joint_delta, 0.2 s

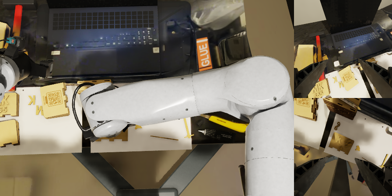R joints -9 -83 -16 -99 164 15 -74, 268 90 103, -1 0 -100, 35 -94 0, 68. L joints 69 -16 -59 -112 -90 52 19, 449 284 183, 52 -18 -83, -29 -96 2, 83. Camera 104 2 1092, 25 -1 -97, -3 -100 0

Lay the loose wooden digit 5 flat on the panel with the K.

R510512508487504500498502
